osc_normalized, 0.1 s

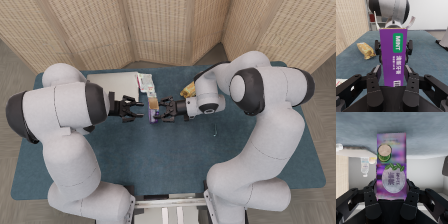R 395 40 100, 1 98 -18, -100 1 -1, 54. L 398 113 119, 1 -95 -31, -100 0 -1, 47. Camera -44 -3 1078, 40 -2 -92, -7 -100 -1

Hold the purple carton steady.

[-0.007, 0.009, 0.001, -0.002, 0.003, 0.005, -0.27, 0.000, 0.000, 0.000, 0.000, 0.000, 0.000, -0.10]
